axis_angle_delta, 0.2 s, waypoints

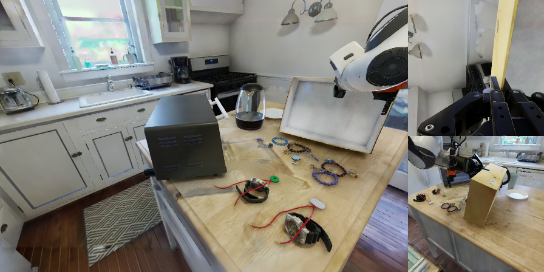R 487 -318 257, 43 -87 -22, -2 24 -97, 5. Camera 302 467 382, 71 -53 -47, -63 -78 -6

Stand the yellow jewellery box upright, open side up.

position: 0.5 -3.7 0.7; rotation: 0.97 0.25 0.01 10.2; gripper: 0.0
